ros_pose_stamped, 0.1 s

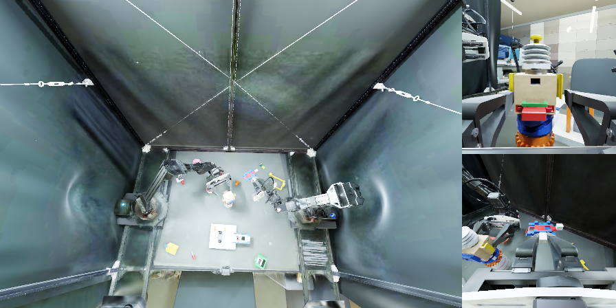R 142 -146 209, 80 55 -26, 56 -83 -2, 15. L 68 13 162, -85 -45 26, -47 88 2, 63. Camera -196 16 1252, 43 -2 -90, 1 -100 3
right_pose: {position: {x: 0.1416, y: -0.1459, z: 0.2088}, orientation: {x: -0.761, y: -0.227, z: -0.579, w: 0.187}}
right_gripper: {position: 0.0151}
left_pose: {position: {x: 0.0679, y: 0.0130, z: 0.1624}, orientation: {x: 0.152, y: -0.590, z: 0.185, w: 0.771}}
left_gripper: {position: 0.0629}

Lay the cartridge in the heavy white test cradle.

right_pose: {position: {x: 0.1378, y: -0.1403, z: 0.2077}, orientation: {x: -0.752, y: -0.241, z: -0.583, w: 0.188}}
right_gripper: {position: 0.0000}
left_pose: {position: {x: 0.0688, y: 0.0127, z: 0.1697}, orientation: {x: 0.149, y: -0.594, z: 0.192, w: 0.767}}
left_gripper: {position: 0.0636}
